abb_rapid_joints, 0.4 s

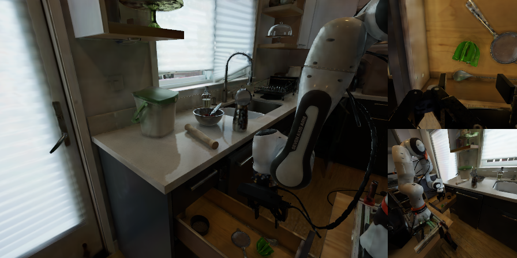R joints 13 14 3 -159 9 165 98, 317 94 -156, -15 2 -99, 99 -2 -15, 71. Camera 163 658 413, 63 -69 -36, -74 -67 0
MoveAbsJ [12.7,13.9,3.5,-159.2,9.1,165.5,98.0], vmax, fine, tool0;
g_MoveTo 71.2;

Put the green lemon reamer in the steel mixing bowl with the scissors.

MoveAbsJ [15.8,19.0,1.8,-158.9,13.6,171.4,108.9], vmax, fine, tool0;
g_MoveTo 82.1;
